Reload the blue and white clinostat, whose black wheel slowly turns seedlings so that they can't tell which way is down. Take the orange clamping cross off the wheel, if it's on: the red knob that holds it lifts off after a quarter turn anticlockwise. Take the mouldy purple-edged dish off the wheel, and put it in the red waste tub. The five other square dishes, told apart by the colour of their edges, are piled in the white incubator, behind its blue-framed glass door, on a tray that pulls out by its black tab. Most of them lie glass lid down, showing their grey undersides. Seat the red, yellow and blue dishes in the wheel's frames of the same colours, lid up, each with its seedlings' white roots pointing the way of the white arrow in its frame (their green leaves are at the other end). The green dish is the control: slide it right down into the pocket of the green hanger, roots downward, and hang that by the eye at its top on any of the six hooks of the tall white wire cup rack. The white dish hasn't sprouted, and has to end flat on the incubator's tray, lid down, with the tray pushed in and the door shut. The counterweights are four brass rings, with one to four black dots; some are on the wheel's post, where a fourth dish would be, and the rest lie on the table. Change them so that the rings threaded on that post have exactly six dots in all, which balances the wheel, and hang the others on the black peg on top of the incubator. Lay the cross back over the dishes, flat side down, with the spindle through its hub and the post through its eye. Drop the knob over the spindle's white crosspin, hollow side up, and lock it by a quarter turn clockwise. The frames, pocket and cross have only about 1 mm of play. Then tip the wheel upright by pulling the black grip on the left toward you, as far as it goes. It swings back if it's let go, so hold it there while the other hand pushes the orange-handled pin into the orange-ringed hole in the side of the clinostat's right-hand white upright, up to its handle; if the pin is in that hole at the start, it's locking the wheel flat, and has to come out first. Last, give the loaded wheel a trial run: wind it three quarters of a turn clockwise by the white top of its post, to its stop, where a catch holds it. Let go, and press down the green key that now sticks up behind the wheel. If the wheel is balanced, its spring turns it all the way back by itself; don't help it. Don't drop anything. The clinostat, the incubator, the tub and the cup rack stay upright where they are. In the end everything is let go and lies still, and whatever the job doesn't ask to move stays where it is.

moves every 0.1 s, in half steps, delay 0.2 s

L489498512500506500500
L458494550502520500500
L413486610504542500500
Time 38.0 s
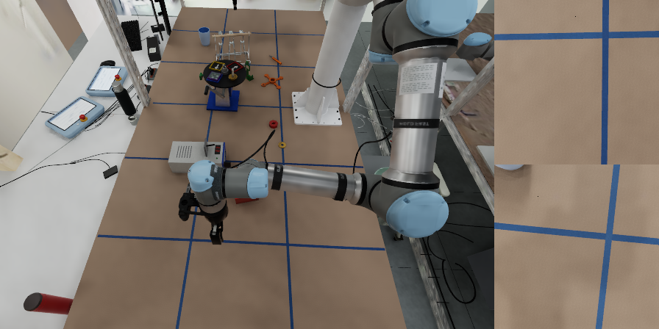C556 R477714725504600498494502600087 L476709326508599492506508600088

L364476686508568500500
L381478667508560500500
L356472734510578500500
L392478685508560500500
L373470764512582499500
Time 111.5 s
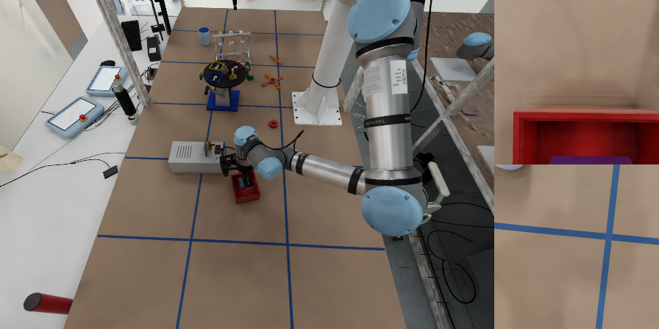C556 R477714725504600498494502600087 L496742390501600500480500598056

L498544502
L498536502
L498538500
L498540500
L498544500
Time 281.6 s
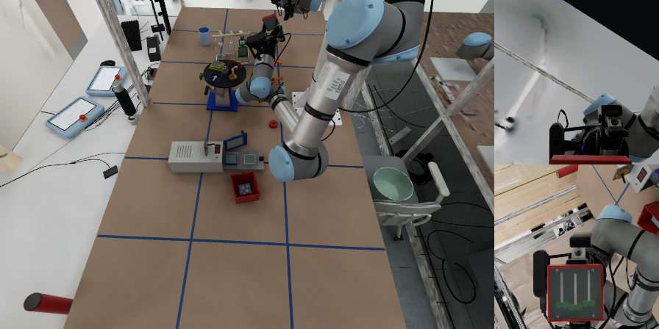C556 R533627530477521405549587507085 L522633519516470594585455471056

R502494500
R500496500
hold
hold
hold
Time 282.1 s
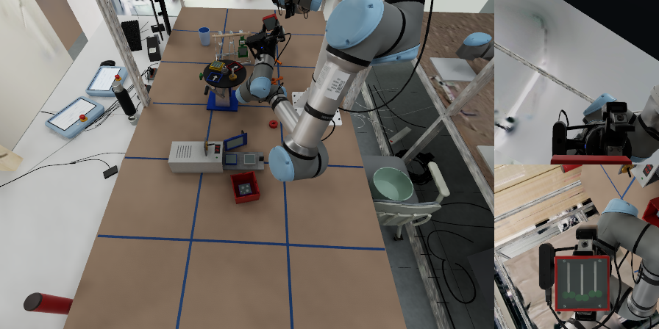C556 R534626530477519405548587506085 L522633519516470594585455471056

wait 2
L500500500508486542490
L500500500516472583490
L500500500521458623490
L500500500526450649490
L500500500527446663490
L500498500527444669490
L500498500529442675490
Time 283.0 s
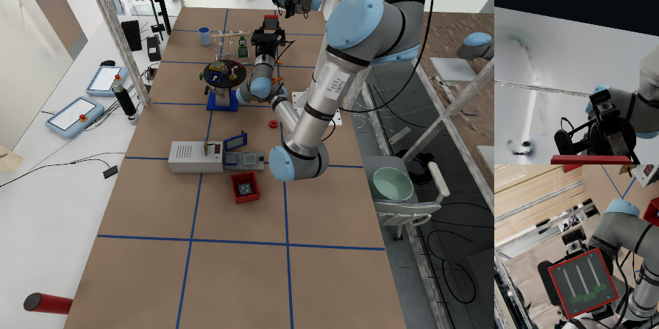C556 R534626530477519405548587506085 L522633519516469594599507486056

L500498500530440679490
L500500500530440683490
L500500500530438687490
L498500500532436691490
L498500500532436695490
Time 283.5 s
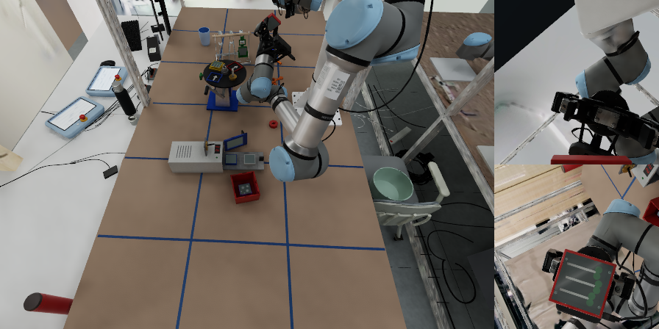C556 R534626530477519404548587506085 L522633519516469594561578516056

L498500500532434699490
L498500500533434703490
L498500502535432707490
L498500502535430711490
L498500502529444673490
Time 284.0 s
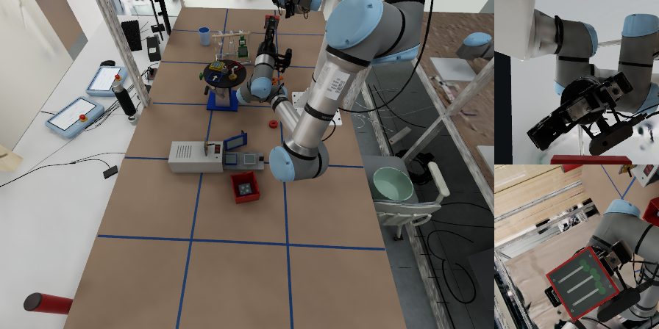C556 R534626530477519404548587506085 L522633519516469594478591534056

L498498500522456633490
L498498500516468595490
L498498500511480560490
L496498500505488532490
L498498500503494516490
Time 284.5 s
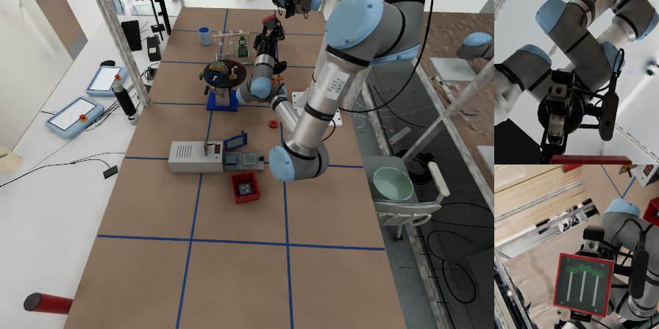C556 R534626530477519405548587506085 L523633519516469594419551530056

L498498500502498506490
hold
hold
hold
hold
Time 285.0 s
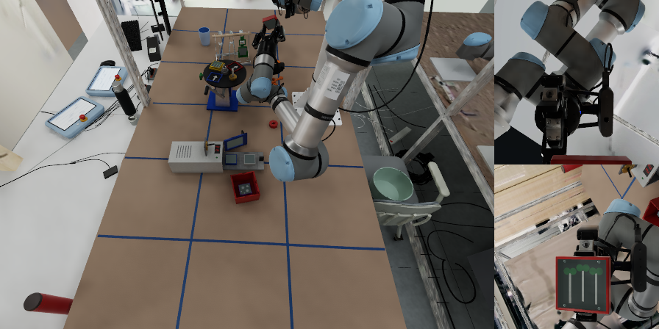C556 R534626530477519405548587506085 L523633519516469594415545529056

hold
hold
R490502494506496498486
R482508489512494495486
R473512481516490493486
R475510483514492493490
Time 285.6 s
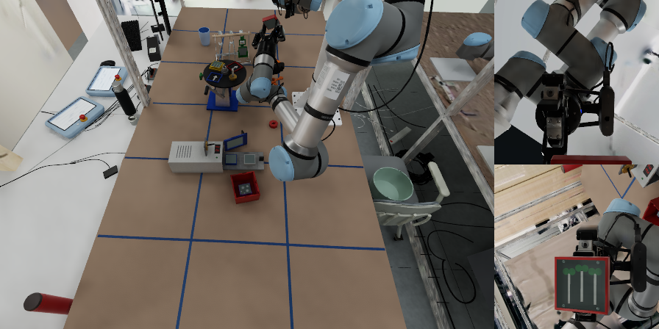C556 R533626530478521405548587508085 L522633519516469594416545529056

R473510483516490493500
R471510483518490493500
R469510481520490493500
R473510483518492493500
R473510483516492493500
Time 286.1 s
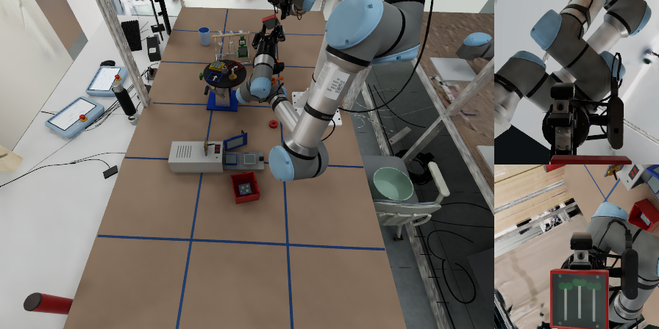C556 R529628527484529406551584518071 L522633519516469594416545529056

R475510485516492493500
R477508485514492493500
R477508485514492495500
R479508487512494495500
R482506489512494495500
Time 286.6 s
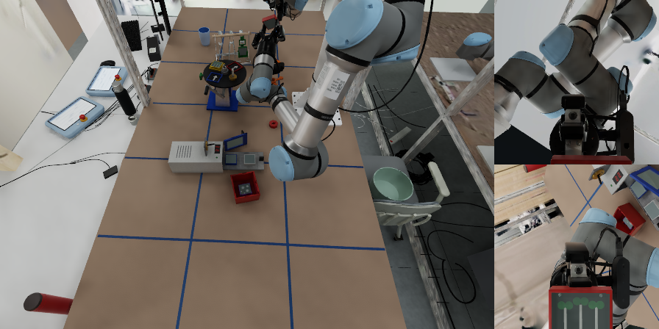C556 R525630525489538408552581527071 L522633519516469594416545529056

R488506489508496498500
R491506486506498498500
R495506486
R497504486
R499504486
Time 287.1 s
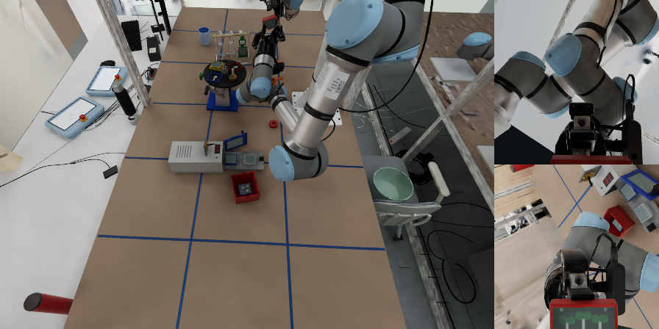C556 R523631523492542410553579532071 L522633519516469594416545529056

R499504486
R501504488
R501504488
R502504490
R502504490
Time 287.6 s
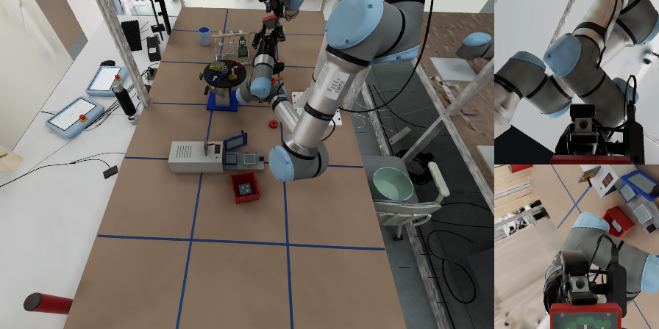C556 R522631521491543410553578532071 L522633519516469594416545529056

R502504492
R502504492
R502502492
R502502490
R502502490
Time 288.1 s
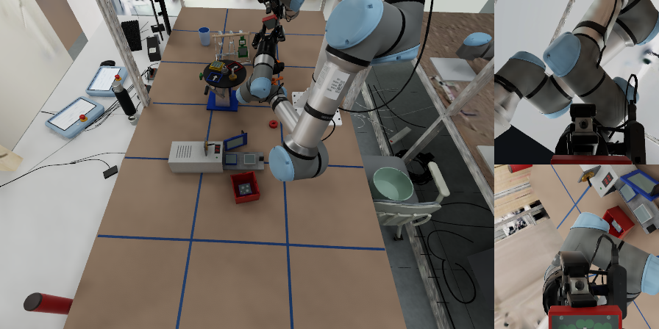C556 R522632520491543410553578532071 L522633519516469594416545529056

R502502490
R502502490
R502502490
R502502492
R502502494
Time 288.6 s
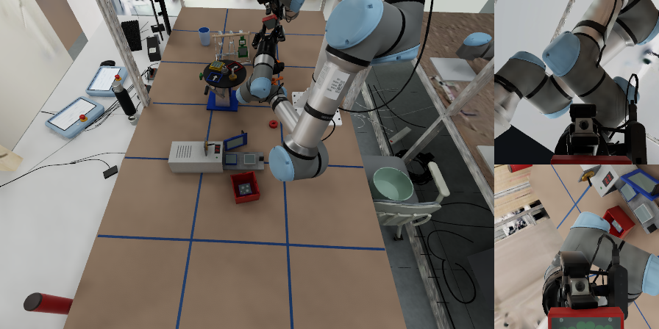C556 R522632519491543410553578532071 L522633519516469594416545529056

R502502496
R502500496
R502500498
R502500498500500500460
R502500498500500500460
R502500500500500500460
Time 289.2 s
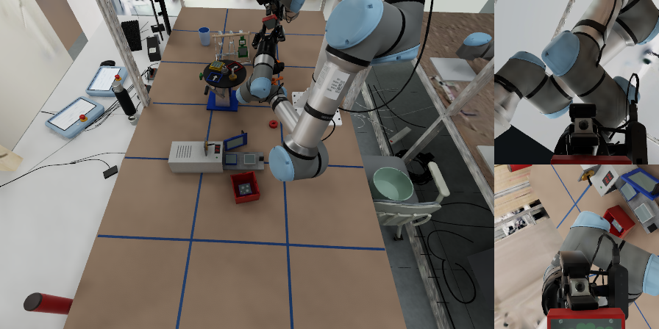C556 R522633518492543410553578532071 L522633519516469594416545529056

hold
R500500502500500500460
R500500502500500500460
R500500502500500500460
hold
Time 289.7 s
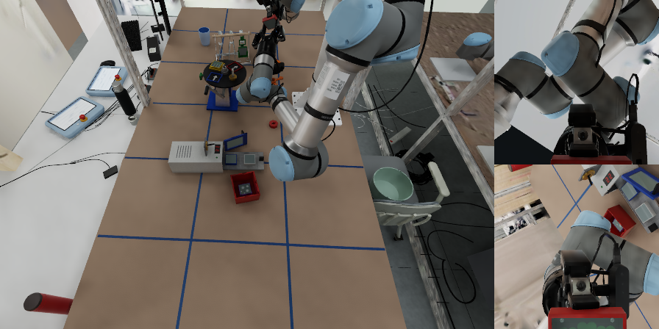C556 R522633518491542410553578532056 L522633519516469594416545529056

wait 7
L498500500500498500516
L498500500500498500516
L498500500500498500516
L498500500500500500516
L500502500498500502512
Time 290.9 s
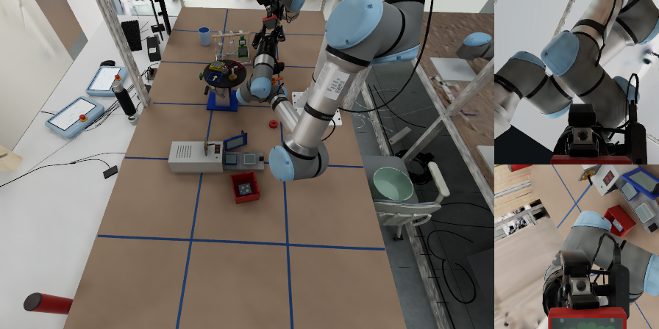C556 R522633518492542410553578532056 L522633519515469594415545529060

hold
hold
hold
hold
hold
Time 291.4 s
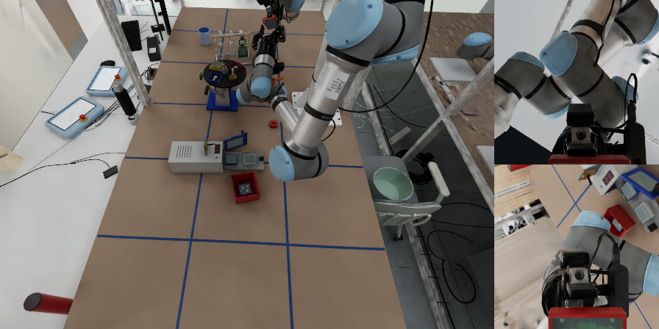C556 R523633518492542410553578532056 L522633520515469594415545529072

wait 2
L500502490
L497504484
L497506476
L497506474
L497508474
L497508476
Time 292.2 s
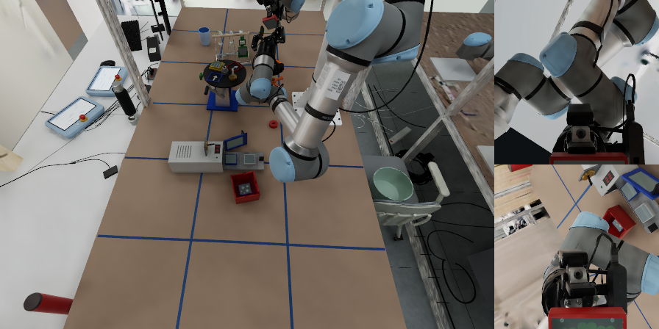C556 R522633518491542410553578532056 L522634517515470594415544528072

L497506478
L497506480
L497506482
L497506484
L497506486
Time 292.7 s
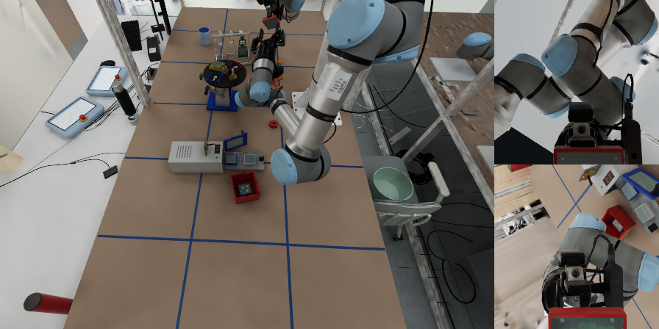C556 R522633518491542410553578532056 L521635514515470594415544528072

L497506488
L497506488
L497506488
L498506490
L498506490
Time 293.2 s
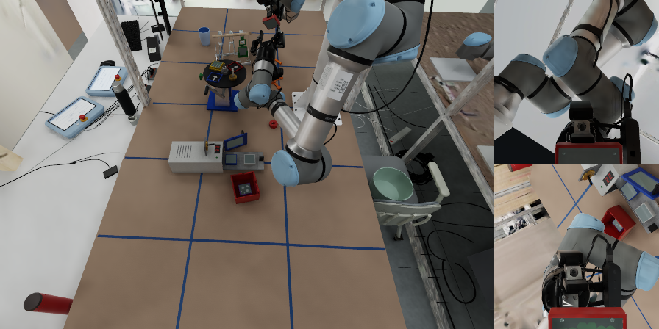C556 R522633518491542410553578532056 L521635512516469594415544528072

L498504492
L498504492
L498504492
L498504492
L500504492
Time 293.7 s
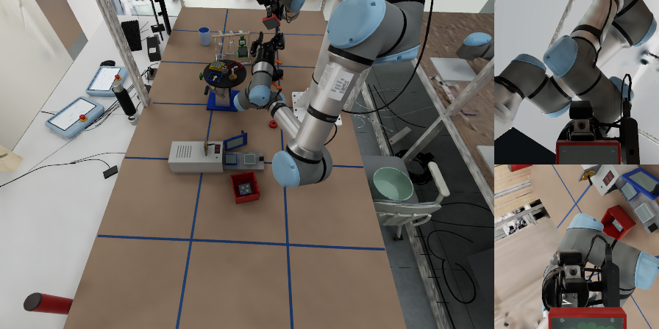C556 R522633518491542410553578532056 L521636511516469594415544528072

L500506492
L500506492
L498504492
L498504492
L498504494
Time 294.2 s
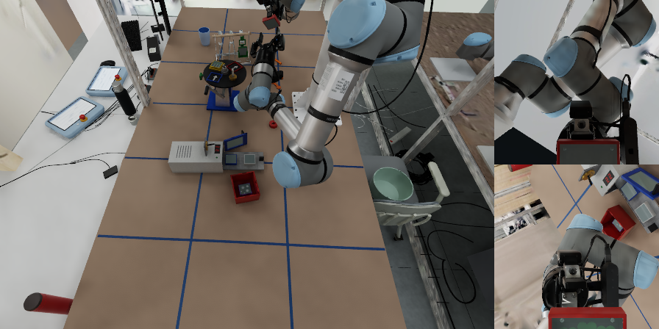C556 R522633518491542410553578532056 L521636509516469594415544528072

L498504496
hold
hold
hold
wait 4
R498502500
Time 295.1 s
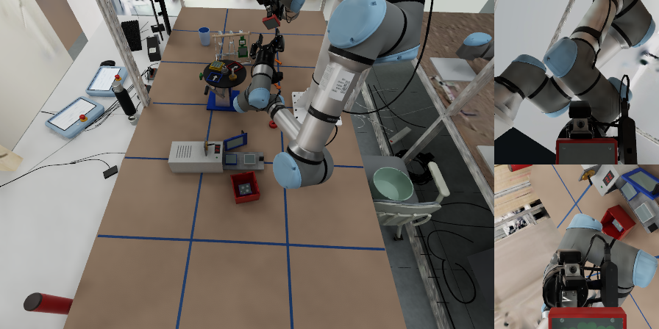C556 R522633518492542410553579532056 L520637509516470594415544528072

R494508502504498506490
R488516505509496512490
R478528509515494519490
R469540513521492527490
R461550520528488535490
R455558526534486541490
R451564532540482546490
R448570538544478548490
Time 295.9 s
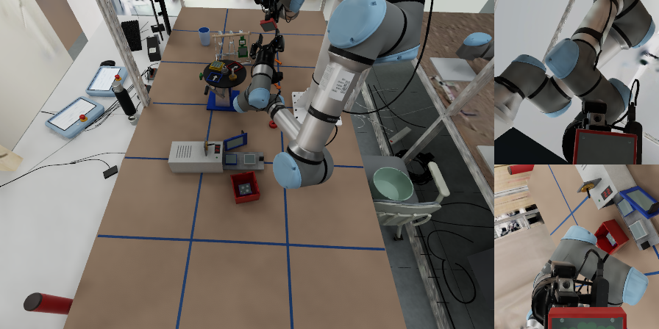C556 R519638520489550414541581542056 L520637509516470594415544528072

R446572546546474550490
R446574552548470550490
R446574558550466548490
R449572562550462546490
R453570566550462542490
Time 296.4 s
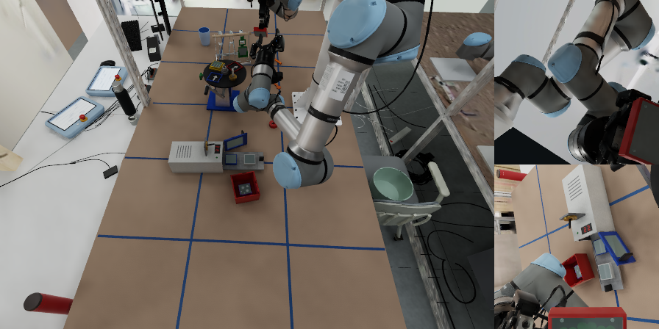C556 R511649527485566426514575564056 L520637509515470594415544528072

R457566568550460538490
R461562570547462534490
R467554567543462530490
R473546561539466524490
R476538555533470521490
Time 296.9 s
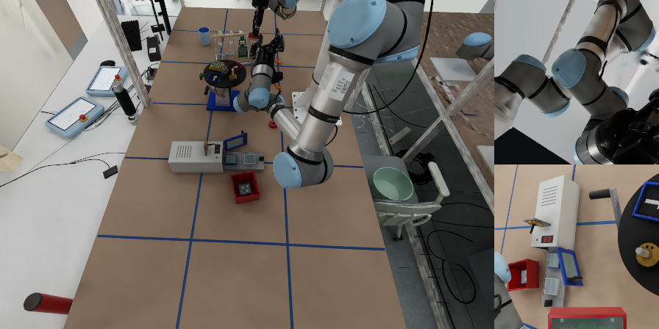C556 R504660536483580442485556581056 L520637509515470594415544528072

R482530545527476515490
R487520533518482511490
R491512522512488505490
R495504512506492504490
R496500506
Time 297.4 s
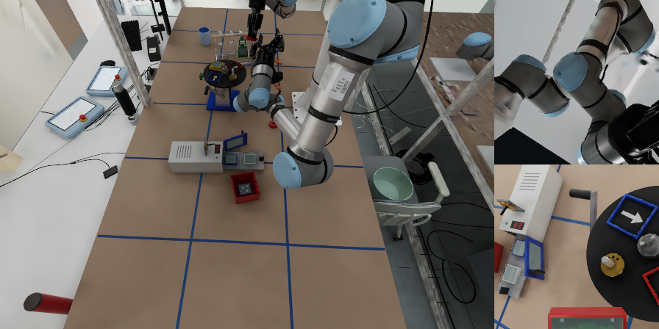C556 R502665543483586452470542586056 L520637509515470594415544528072

R498498504
hold
hold
hold
hold
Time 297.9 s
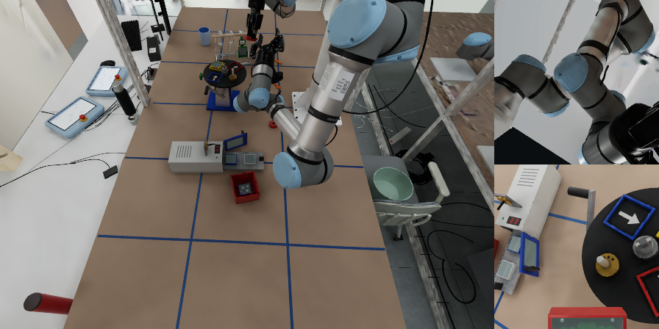C556 R501666544483587453467540585056 L520637509515470594415544528072

R496506500502500500490
R490520506510496502490
R479542515520488503490
R467568525532480503490
R460590538544472502490
R454604548552466500490
R454610560558460496490
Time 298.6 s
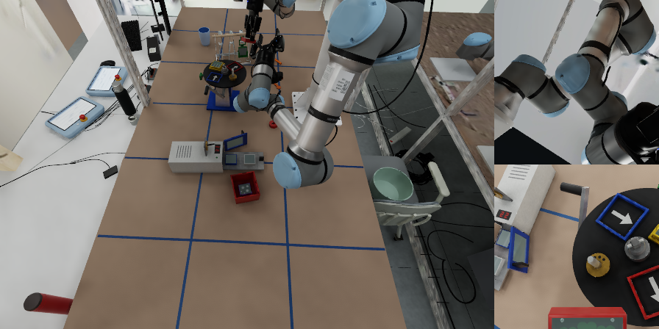C556 R498671547485590460462532587056 L520637509515470594415544528072

R459608566560456491490
R467600569558456488490
R475586567551458486490
R483568561543464484490
R488550547531472487490
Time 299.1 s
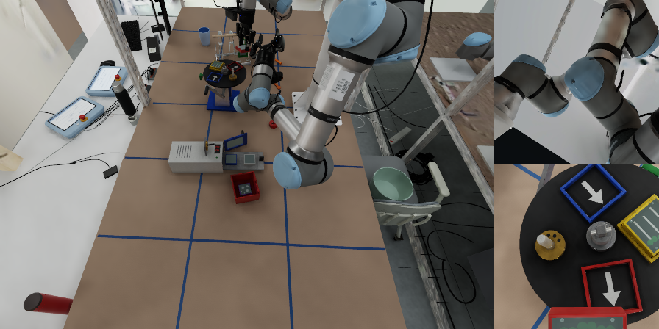C556 R492687556493599486444508583056 L520637509515470594415544528072

R493532530522482491490
R497518518512490493490
R498510510506496498490
R498506504
R498504502
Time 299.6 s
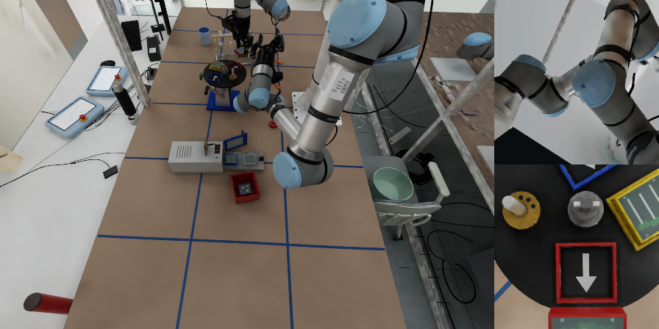C556 R491692561500600499435500576056 L520637509515470594415544528072

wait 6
R496508494500500496490
R488516489500500494490
R485520485500498492490
R479522481500498492490
R475524479500498492490
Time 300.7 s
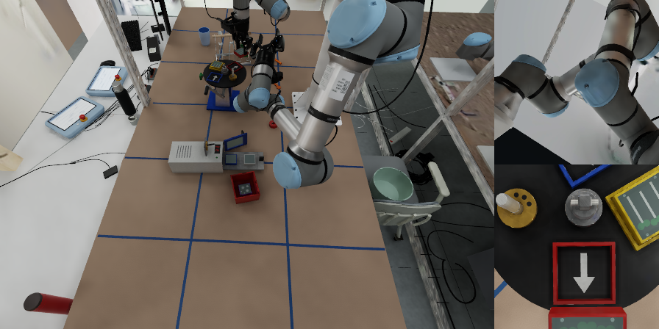C556 R490694561501600500435501576056 L520637509515470594415544528072

R475522479500500492490
R475524479500500492490
R475524479498500492490
R475524479498500492490
R481518483498500494490
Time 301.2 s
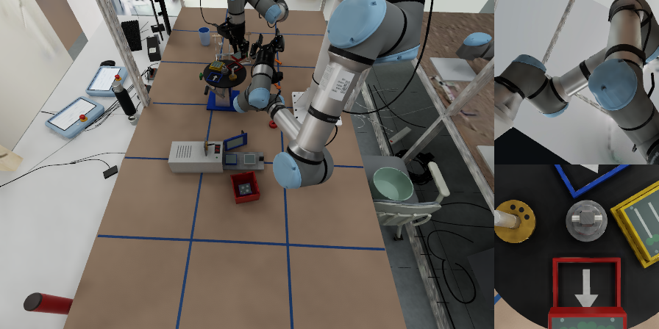C556 R487698558506600500435504576056 L520637509515470594415544528072

R481516485498500494490
R483514485500500494490
R483514485500500494490
R483514485500500494490
R485512487
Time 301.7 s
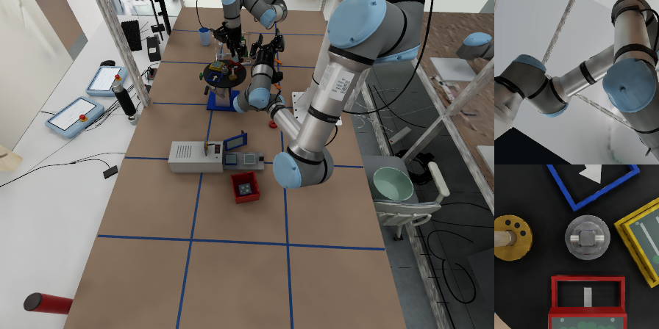C556 R484702556509600499435507576056 L520637509515470594415544528072

R488512491
R492514494
R496514496
R498514498
R500512498
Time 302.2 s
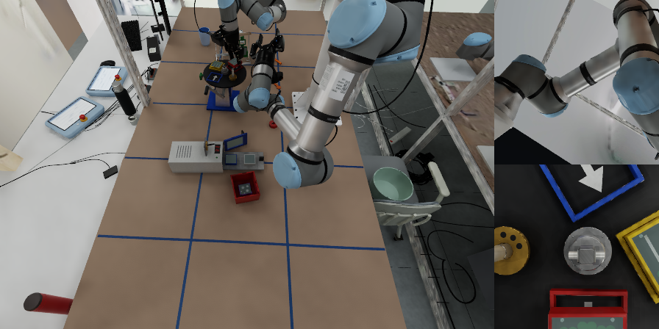C556 R482704554511599499436508576056 L520637509515470594415544528072

R500512500
R502512500
R502512500
R502512500
R502510500
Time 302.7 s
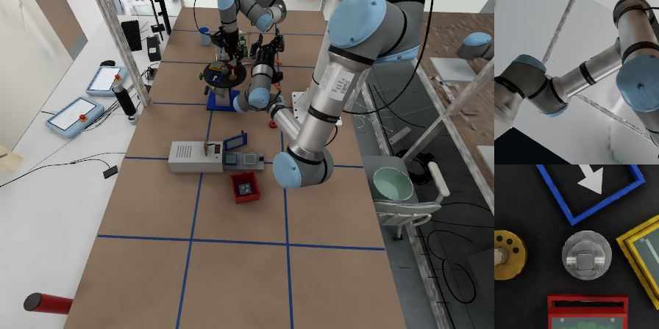C556 R482705554511599499436508576056 L520637509515470594415544528072

R502508500
R502506500
R500504500
R498502500
R496502500
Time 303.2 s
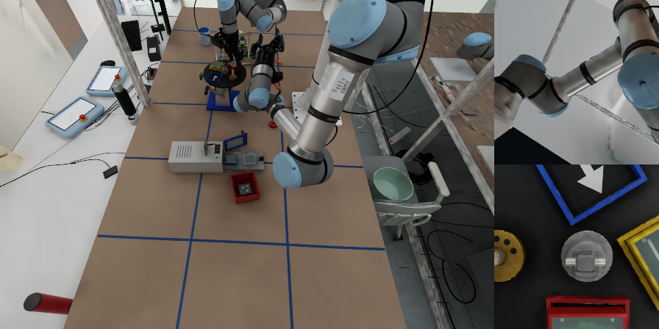C556 R482707554511599499436508576056 L520637509515470594415544528072

R494500500
R496502500
R496502500500500504490
R498502500500500508490
R498502500500500510490
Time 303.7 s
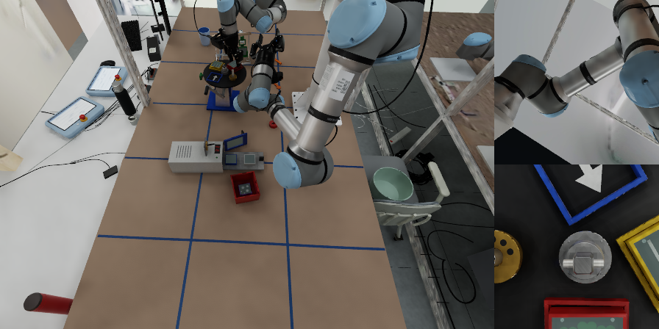C556 R481707554511599499435508576056 L520637509515470594415544528072

R500504500501500512490
R500504500501500512490
R500504500501500512490
R500504500501500514490
R500504500501500514490
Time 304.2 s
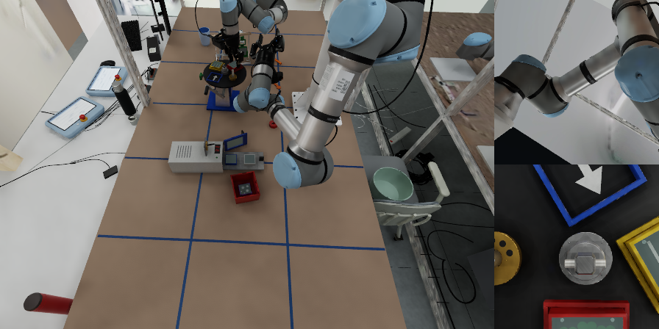C556 R481708554506600499435504576056 L520637509515470594415544528072

R500502500500500510490
R500500500500500508490
hold
hold
hold
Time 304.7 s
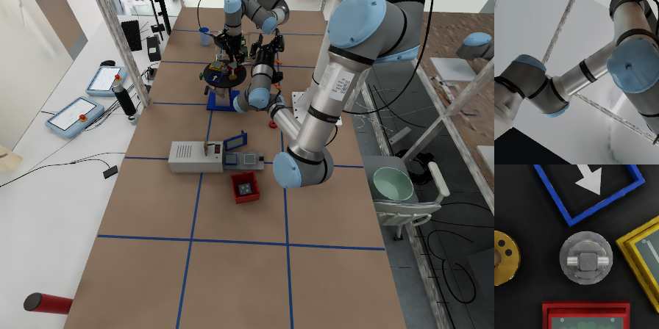C556 R481709554501600500435501576056 L520637509515470594415544528072

hold
hold
R500498500500500500514
R500500500500500498511
R500500500500500498511
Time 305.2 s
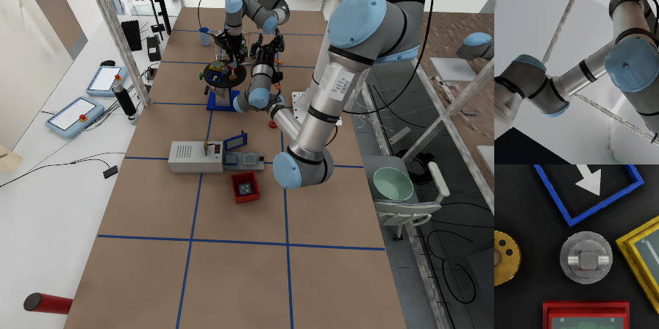C556 R481709554500600500435500576056 L520637509515470594415544528072

R500500500500500498511
R500500500500500500508
hold
hold
hold
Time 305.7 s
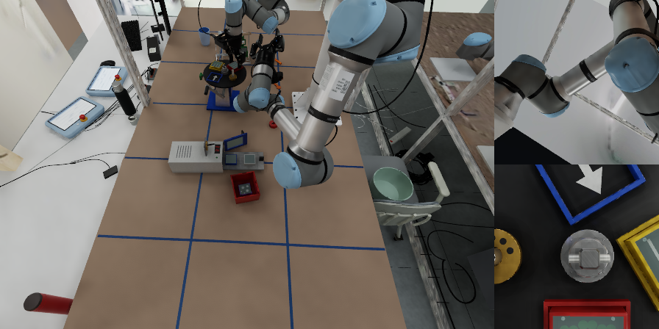C556 R481709554500600500435500576067 L520637509515470594415544528072

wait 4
R500488500
R500476500
R500472500
R506468506
R512468511
R519468517
R523466519
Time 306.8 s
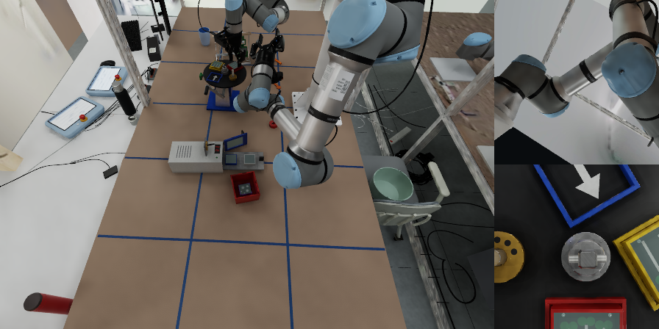C556 R482705554500600500435500576067 L520637509515470594415544528072

R525468523
R525468525
R525468525
R527468525
R525470525
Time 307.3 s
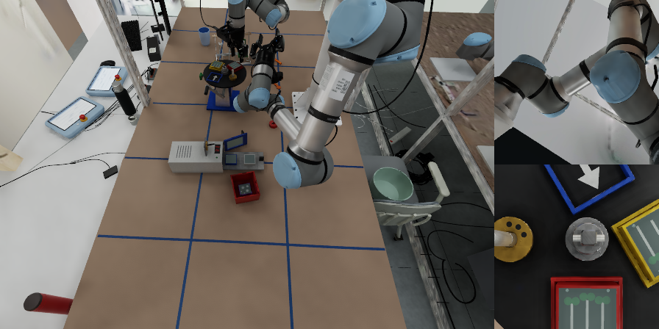C556 R485700556499600499435500576067 L520637509515470594415544528072

R527470525
R527468527
R525470525
R519476521
R513486515
